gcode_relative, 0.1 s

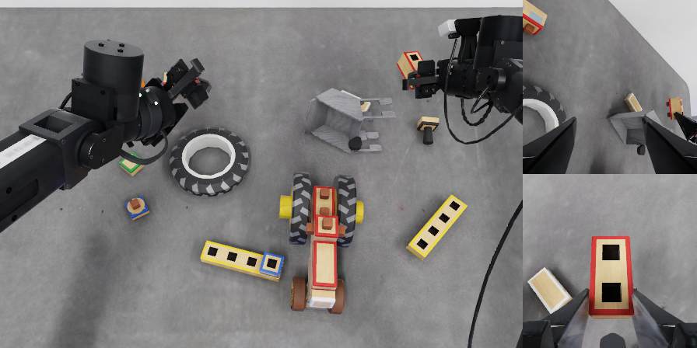R 576 -282 96, 67 31 -67, 28 -95 -15, 31. L 438 100 194, 70 -44 -55, 14 -68 72, 53. Camera -3 2 716, 51 0 -86, 1 -100 1

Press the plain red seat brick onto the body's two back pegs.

T1 G91 G1 X-6.9 Y11.0 Z6.9 A2.8 B0.3 C-0.6 S0.0
T2 G91 G1 X-3.9 Y-1.7 Z-1.5 A-0.8 B-2.0 C-0.6 S53.8
